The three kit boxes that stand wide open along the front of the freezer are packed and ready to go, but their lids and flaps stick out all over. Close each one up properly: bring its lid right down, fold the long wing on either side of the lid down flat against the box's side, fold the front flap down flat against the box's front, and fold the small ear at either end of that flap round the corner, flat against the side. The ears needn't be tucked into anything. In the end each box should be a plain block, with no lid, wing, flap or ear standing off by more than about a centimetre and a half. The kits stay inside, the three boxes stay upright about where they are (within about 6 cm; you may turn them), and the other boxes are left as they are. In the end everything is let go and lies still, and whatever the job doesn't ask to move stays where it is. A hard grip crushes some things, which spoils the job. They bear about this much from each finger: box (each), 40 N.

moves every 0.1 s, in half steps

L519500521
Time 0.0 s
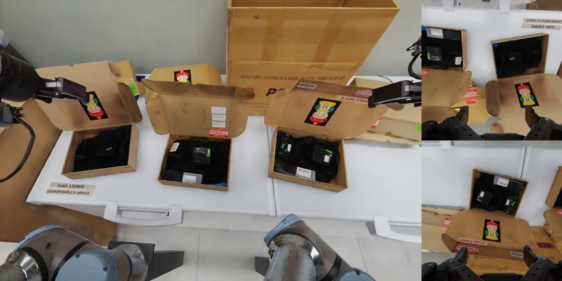C559 R593582321504587549400501505087 L410585332500589546400498504088

L570504570500504500500
L647512635500508498500
L730530689498512498500
L705528662500510498500
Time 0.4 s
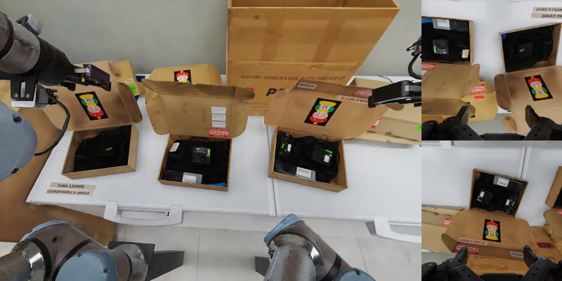C559 R593582321504587549400501505087 L425587346502589545400499507088

L751548669500510498500
L692540619500508498500
L710552612500508498500
L683550587500506498500
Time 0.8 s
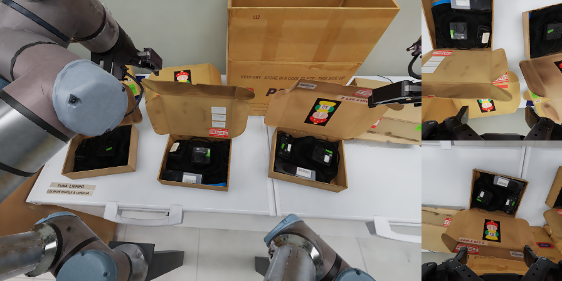C559 R593582321504587549400501505087 L450592363504589545401500510088

L639538562
L592526539
L553514521
L525506511
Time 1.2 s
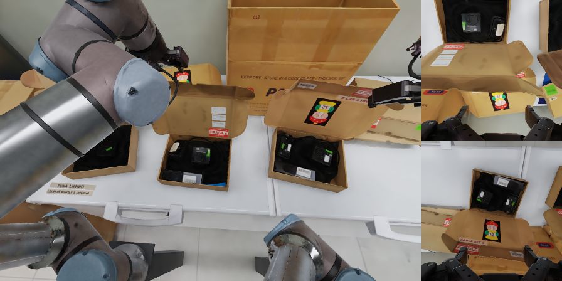C559 R593582321504587549400501505087 L464596368505589545401500512088

L514502505
L506500502
hold
hold
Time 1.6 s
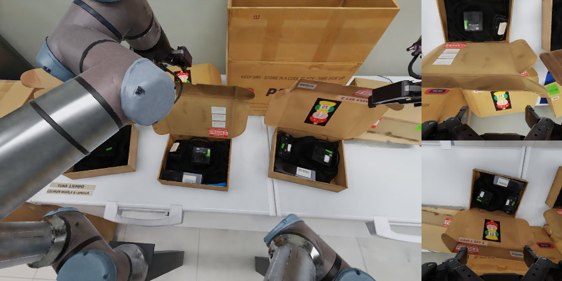C559 R593582321504587549400501505087 L465596369506589545401500512088

L494498500
L494500498
L494500498
L496500498
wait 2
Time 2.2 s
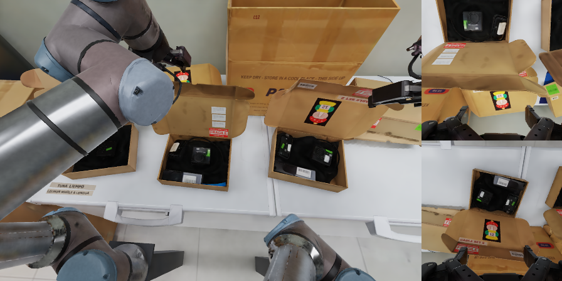C559 R593582321504587549400501505087 L465596369506589545401500512088

hold
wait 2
L502512504494500502460
L502524506488500501460
L501534510482500503460
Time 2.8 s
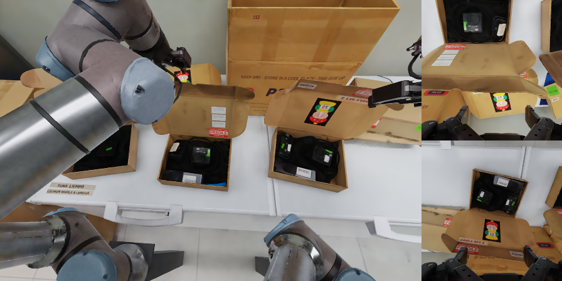C559 R593582321504587549400501505087 L465597369505590543401500512083

L501538512480500503490
L501542512478500503460
L501544512478500503460
L501546512476500503460
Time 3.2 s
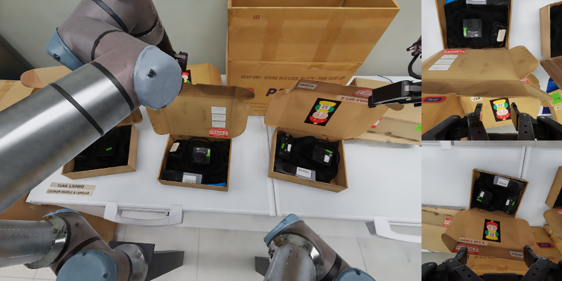C559 R593582321504587549400501505087 L465602370504594535401500512045

L501546512476500503460
L501546512476500503460
L501546512476500503470
L501546512476500505485
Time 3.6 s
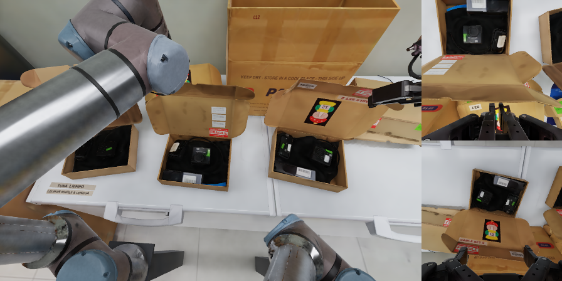C559 R593582321504587549400501505087 L465608372503597525401500512006

L501544512478500505492
L500536498480500503500
L497526482484500503500
L496520470486500501500
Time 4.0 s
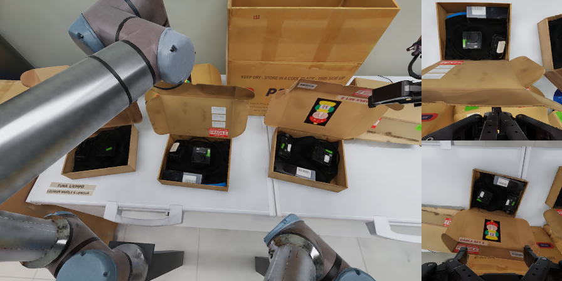C559 R593582321504587549400501505087 L465612371502599517401500512000

L494514460488500501500
L495512456488500501500
L495508452490500501500
L495508452490500501500
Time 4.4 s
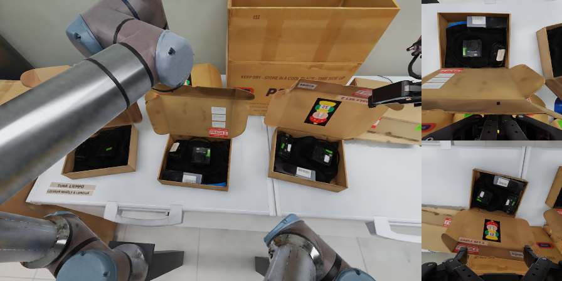C559 R593582321504587549400501505087 L464614366501599512401500512000

L496506458492500502500
R494506498498500500460 L496506458492500502500
R486514495496500500460 L494504458494500500500
R480520493494500502460 L495504456494500500500
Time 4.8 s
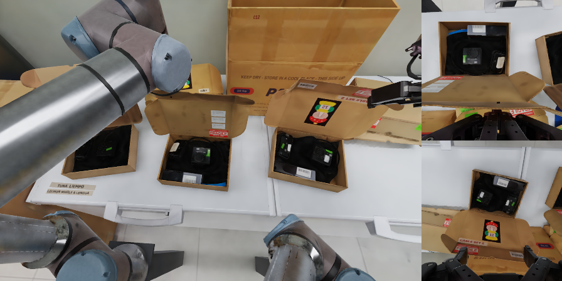C559 R592583321504587549400501505084 L464615361501600509401500512000

R476526491492502502490 L495502454
R474528491492502502460 L495502452494500500500
R473530490490502501460 L495502450
R473530490490502501460 L495502450494500502500
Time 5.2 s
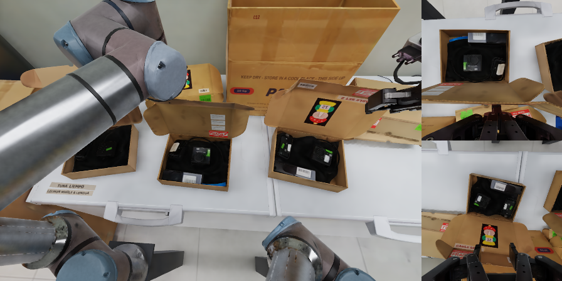C559 R589586319503589545400501505046 L463615356501600507401500512000

R476526493492500500460 L496502458
R474526491492500502460 L494504458
R474528491492500502465 L494506458
R473530490490502501481 L495508456
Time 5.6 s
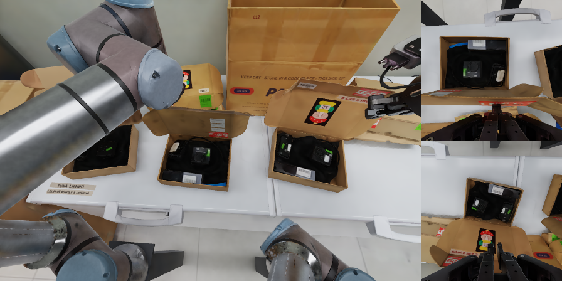C559 R586589318503591542400501506008 L462615350500600505401500512000

R471532488490502501492 L495508454
R469534488490502501494 L495510452
R469534488490502501500 L495510452
R469534488490502501500 L495510452
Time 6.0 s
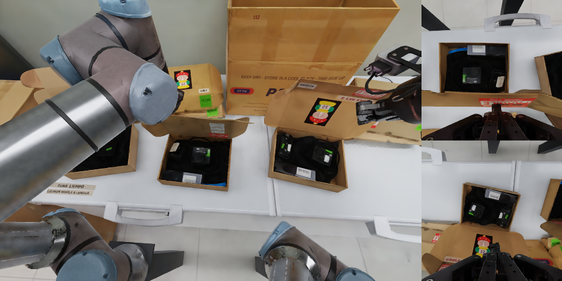C559 R583593317503592539400501506000 L461617344500600505401500512000

R473530490490502501500 L496508460
R473530490490502501500 L496510460
R473532490490502501500 L496512460
R471532490490500501500 L496516460
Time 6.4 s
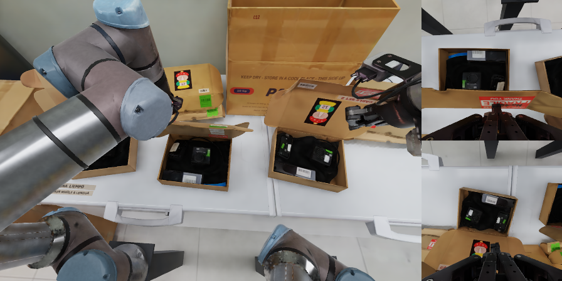C559 R579596316503594535400500507000 L461618339500600505401500512000

R471534490490500501500 L496518458
R469534490490500501500 L494518458
R469534488490502501500 L495518456
R469534488490502501500 L495518456
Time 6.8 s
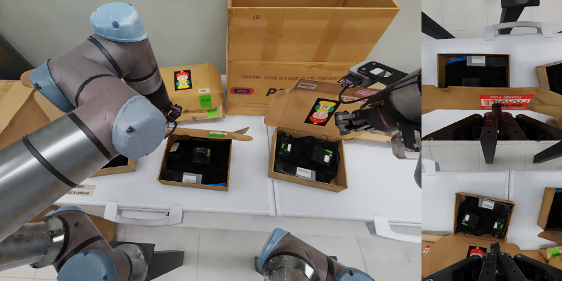C559 R576600314502595531400500507000 L460620334500600505401500512000

R473530490490502499500 L496516462
R473530490490502499500 L496518464
R473530490490502501500 L496520464
R471532490490502501500 L496524464
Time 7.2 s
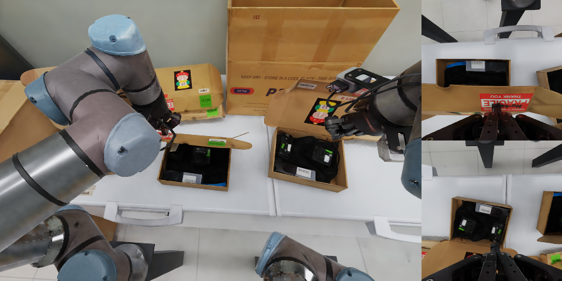C559 R572604313503596527400500508000 L460622329500600505401500512000

R469534488490502501500 L496526462
R469534488490500501500 L496528462
R469536488490500501500 L496528462
R469536488490500501500 L496528462
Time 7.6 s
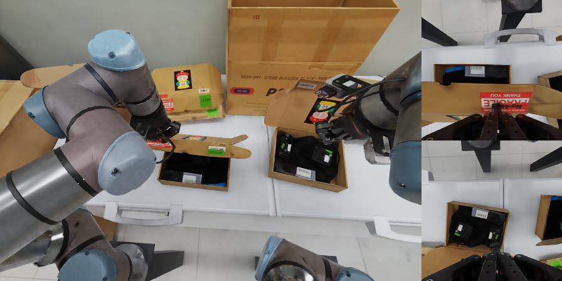C559 R568607312502597523400500509000 L459626324500600505401500512000

R473530490490502501500 L496524466
R473530490490502501500 L496526468
R473530490490502501500 L496528470
R471532488490502501500 L496530470
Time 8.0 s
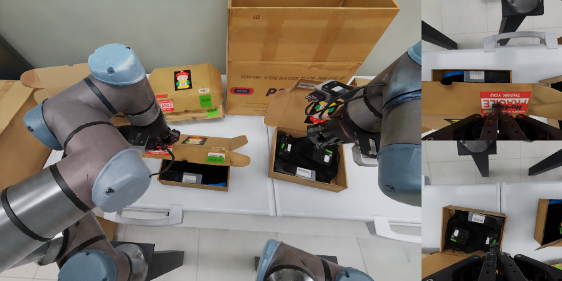C559 R565611311502598519400500509000 L458629320500600505401500512000

R469534488490502501500 L496532468
R469534488488502501500 L498534468
R469534488488502501500 L498534468
R469536486488500501500 L498536468
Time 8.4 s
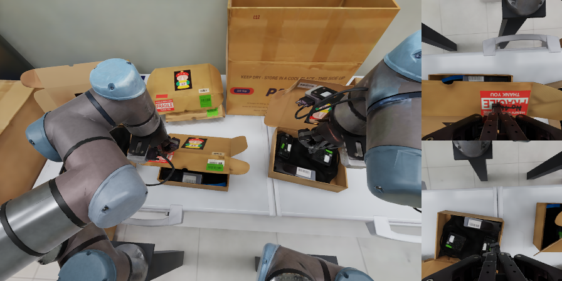C559 R561615310501599515401500510000 L458633316500600505401500512000

R473530488490500501500 L498530472
R473530488490500501500 L497532474
R471530488490502501500 L497534474
R471532488490502501500 L497536474
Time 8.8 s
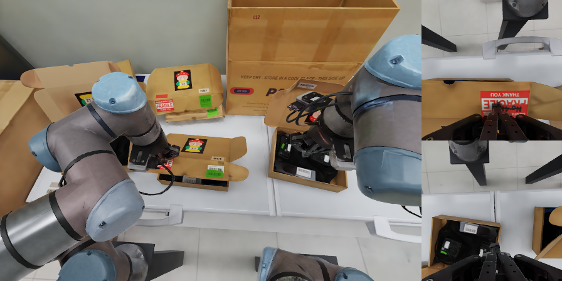C559 R558618308501599511401500510000 L458637313500600505401500512000

R469534488490502501500 L497538474
R469534488490502499500 L497538474
R469534488490502499500 L498540472
R469534488490502499500 L498540472
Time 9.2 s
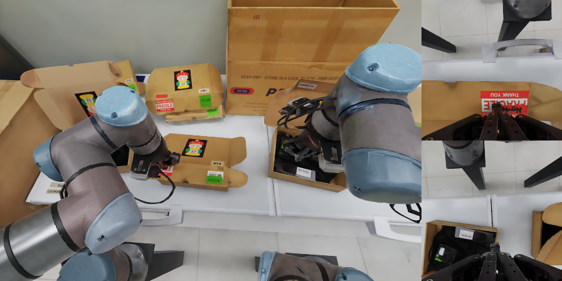C559 R554622307501600507401500511000 L457642309500600505401500512000

R473530490490500501500 L497534476
R470530492492500502500 L497536478
R470530494494500502500 L497536480
R468532494 L497540480
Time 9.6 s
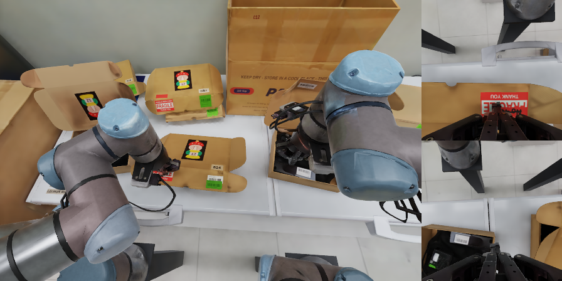C559 R551626306500600504401500511000 L457646306500600505401500512000

R466532496494500500500 L497542480
R466532496 L499544480
R466532498 L499544482
R466532498496502500500 L499544482
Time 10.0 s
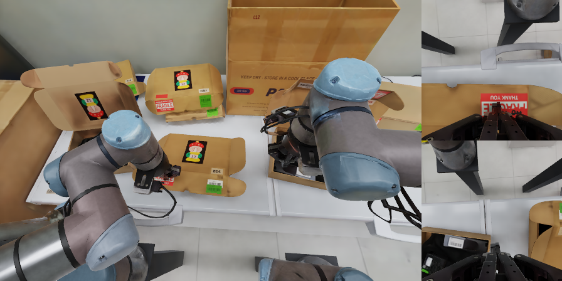C559 R547629305500600502401500511000 L456652304500600505401500512000

R470528498 L499538484
R470528498 L499538486
R470528500 L499540488
R468530502 L499542488
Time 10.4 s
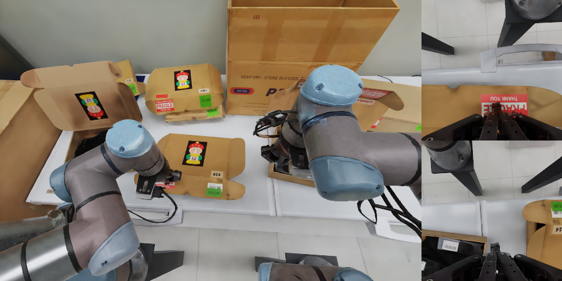C559 R543632305500600501401500512000 L456656302500600505401500512000

R466530502 L499546488
R464530504 L499548488
R464532504 L499548490
R464532504 L499548490
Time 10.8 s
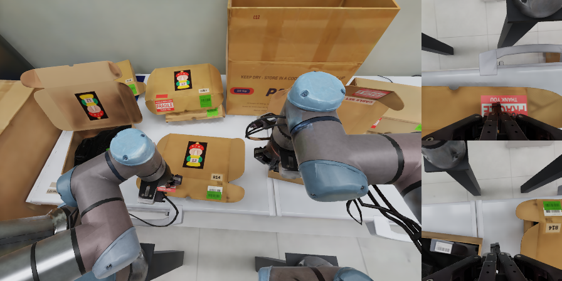C559 R539636306500600501401500512000 L456662300500600505401500512000

R468528502 L500542492
R468528502 L500542494
R468528502 L500542498502500500500
R466528504 L500546500
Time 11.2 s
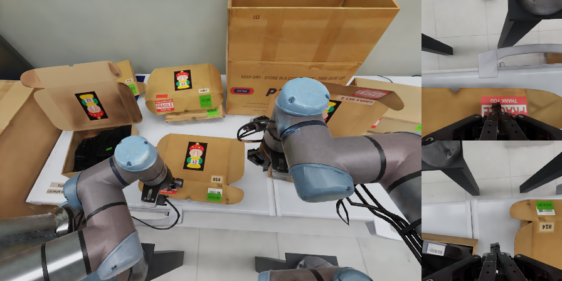C559 R535639306500600501401500512000 L456667299500600505401500512000

R466530504 L500548502504500500500
R464530504 L500548502
R464530504 L500550502506500498500
R464530504 L502550502
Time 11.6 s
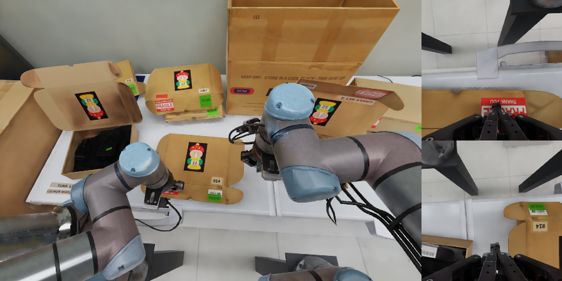C559 R531642307500600501401500512000 L456673299500600506401500512000

R464530504 L502550502
R472524502 L502538502
R470522502 L501528514508500498500
R468520502 L503520526514500499500
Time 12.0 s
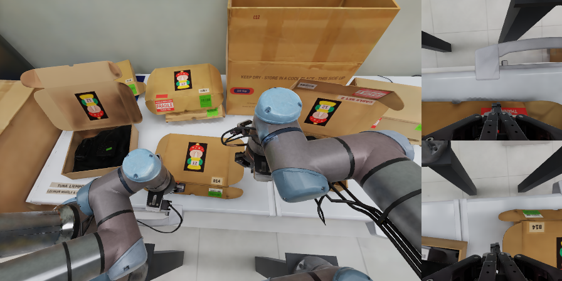C559 R527645307500600501401500512000 L456678300501600508401500512000

R464518502 L504514536520500499500
R468516502 L504510536518500499500
R466514504 L505506526514500499500
R464514506 L503502518508500498500
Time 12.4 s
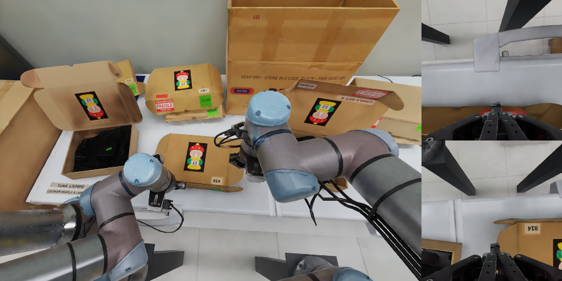C559 R523647308500600501401500512000 L456679304502599515401500512000

R462516506 L502490506
R460518506 L500478498498500500500
R460520506 L500466494
R460522506 L501458490494500502500
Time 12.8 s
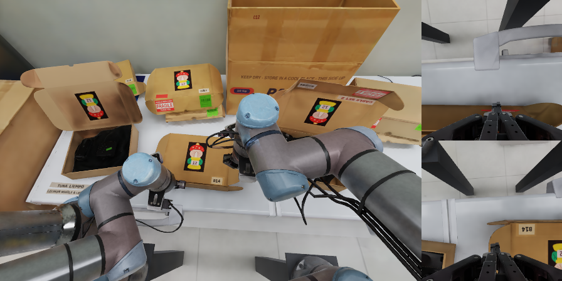C559 R519650308500600501401500512000 L456677304502599516401500512000

R460522506 L501454488492500502500
R460524506 L501452486492500502500
R462524506 L499452486492500502500
R462522506 L499454486492500500500
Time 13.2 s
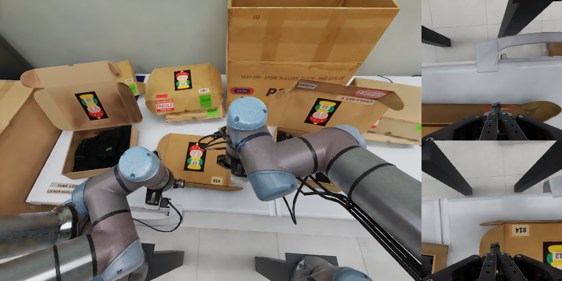C559 R514652309500600501401500512000 L456672302501599512401499512000

R468522504 L498460498492500500500
R474524505 L496466508494500500500
R478524503 L495472516
R482524503 L495478520496500500500
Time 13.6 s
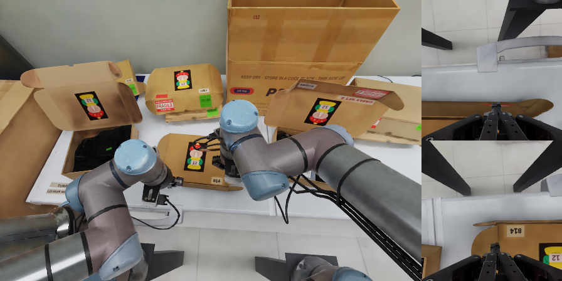C559 R511655309500600501401500512000 L456668302501600510401500512000

R486522501 L495482520
R488522499 L495484520496500502500
R490520499 L495486518
R490518499 L495488518
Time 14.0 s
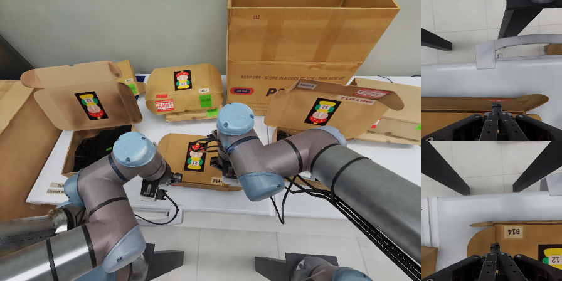C559 R509657310500600501401500512000 L455666305501600508401500512000

R492516500 L495488516
R492516500 L497490514498500500500
R492514500 L497490514
R494514500 L497492512
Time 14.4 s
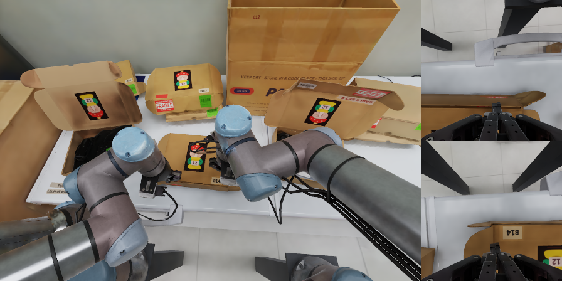C559 R508659310500600501401500512000 L454665306501600507401500512000

R494512500 L497492512498500500500
R494512500 L497492510
R494510500 L499494510
R496510500 L500494508
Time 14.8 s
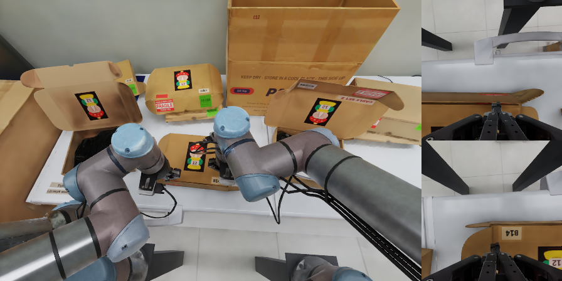C559 R507660310500600501401500512000 L454664307501600507401500512000

R496508500 L500494508498500500500
R496508500 L500494508
R496508498 L498494508
R496508498 L498494508
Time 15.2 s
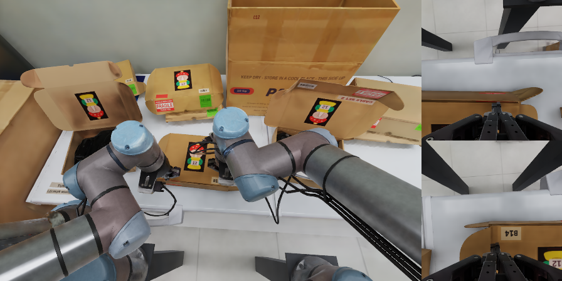C559 R507661310500600501401500512000 L454663308501600506401500512000

R496508498 L498494508
R496510500 L500494508
R496510500 L500494508498500500500
R496510500 L500496508
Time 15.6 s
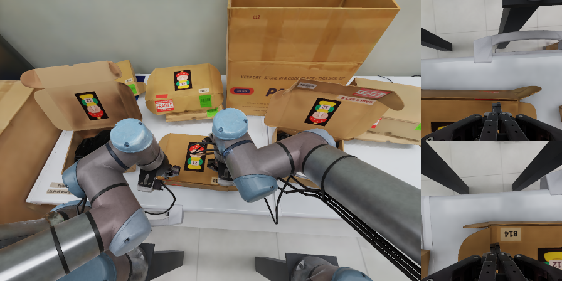C559 R507662310500600501401500512000 L453663309501600506401500512000

R496508500 L500496506
R498506498 L500498504
R498504498
hold
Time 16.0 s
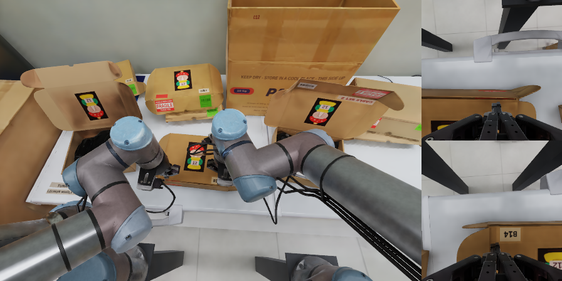C559 R506662310500600501401500512000 L453663310501600505401500512000

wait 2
R500504500498500500500 L493502510498500502500
R502508502 L487506517
R502510504 L478508527496500502500
R502512504 L474512531494500502500
R504512506498498502500 L472512534
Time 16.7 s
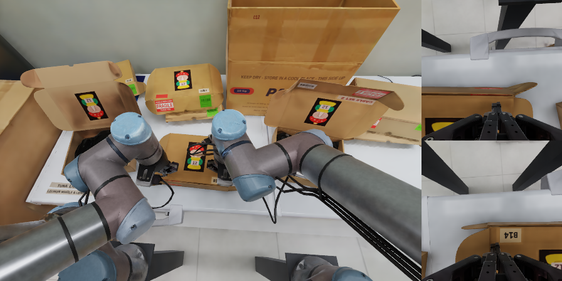C559 R506664310500600500401500512000 L451663312500600503401499512000

R504514506 L472512536494500500500
R504514506 L472514536494500500500
R504514506 L472512536
R514512505 L470512530
